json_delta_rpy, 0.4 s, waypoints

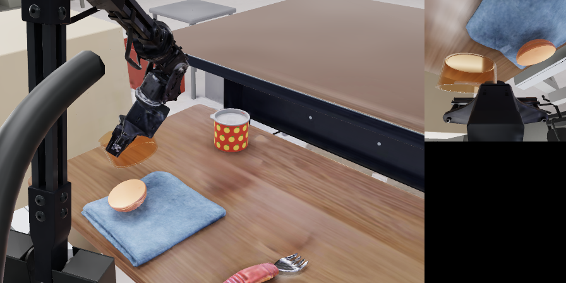R 217 193 80, -34 44 -83, -81 -58 3, 7. Camera -120 -294 418, 65 57 -50, 66 -75 0

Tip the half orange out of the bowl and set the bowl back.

{"arm": {"position": {"x": 4.1, "y": 32.5, "z": -36.0}, "rotation": {"roll": 15.3, "pitch": 8.8, "yaw": 1.9}, "grip": 0.00}}
